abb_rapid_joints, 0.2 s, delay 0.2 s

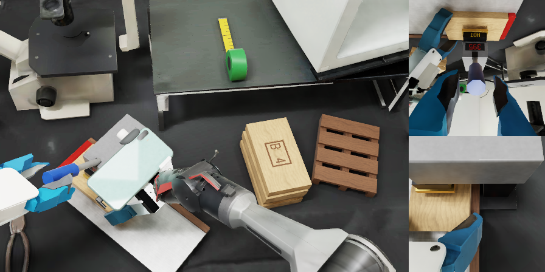R joints 40 108 -75 12 28 121, 385 54 42, 41 39 -83, 69 -73 0, 97. L joints 18 75 -67 -42 65 27, 376 166 205, 54 -52 -66, 69 72 1, 40. Camera 3 5 918, 50 -12 -85, -15 -99 6
T_ROB_R: MoveAbsJ [39.8,108.2,-74.7,11.6,27.7,121.2], vmax, fine, tool0;
T_ROB_R: g_MoveTo 96.7;
T_ROB_L: MoveAbsJ [17.6,74.8,-67.2,-41.9,64.7,27.0], vmax, fine, tool0;
T_ROB_L: g_MoveTo 40.1;

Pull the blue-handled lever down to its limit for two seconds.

T_ROB_R: MoveAbsJ [39.5,109.9,-77.2,10.5,27.4,122.9], vmax, fine, tool0;
T_ROB_R: g_MoveTo 74.9;
T_ROB_L: g_MoveTo 41.9;
